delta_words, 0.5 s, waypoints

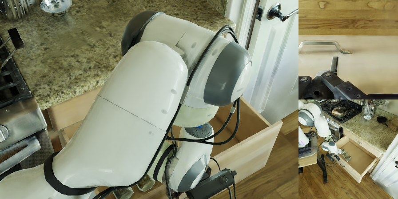R 116 1073 574, 0 100 1, -86 0 -52, 80. Camera 852, 0 74 67, 100 0 0

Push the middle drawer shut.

R left 15 up 1 away 20 tipaway 0 close 1
